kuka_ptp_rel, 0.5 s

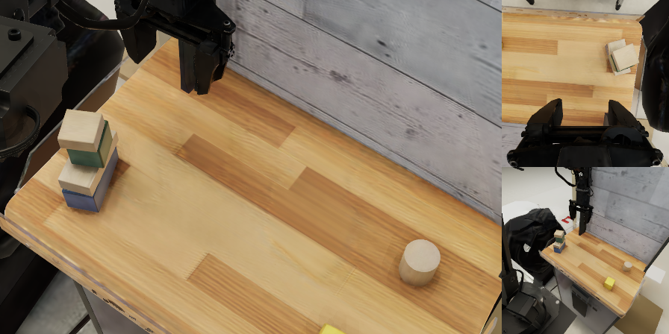R joints 15 17 5 0 77 14, 321 81 148, -14 -4 -99, -1 100 -4, 52. Camera 17 -176 640, 44 27 -86, 53 -85 0

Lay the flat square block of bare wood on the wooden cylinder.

PTP_REL {A1 11.51, A2 -7.41, A3 18.27, A4 0.31, A5 -18.64, A6 -7.85}
